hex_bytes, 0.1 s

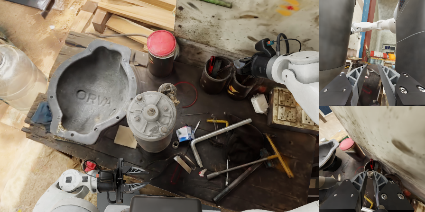R 266 799 421, -45 73 52, 87 23 43, 9. L -46 920 52, 98 -18 4, 1 -16 -99, 27. Camera 1060, 0 95 32, 100 0 0

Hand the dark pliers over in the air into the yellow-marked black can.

7F888E7E072479F87EFFF800800800800800800A4A
